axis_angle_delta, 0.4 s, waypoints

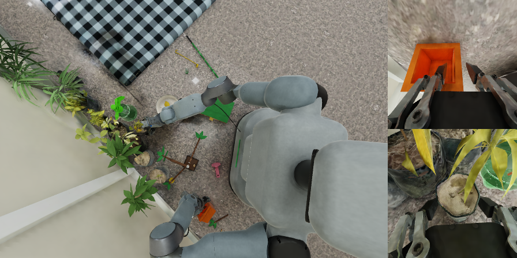R 645 -67 37, 64 30 -71, 43 -90 0, 83. L 148 353 60, -44 22 -87, -46 -89 0, 46. Camera 286 -44 1251, 2 -6 -100, -99 -15 -1

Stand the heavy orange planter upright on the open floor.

right position: 0.0 0.0 0.0; rotation: -0.67 0.11 -0.74 0.1; gripper: 8.4
left position: -0.7 0.3 -1.5; rotation: -0.25 -0.10 0.96 0.4; gripper: 4.5
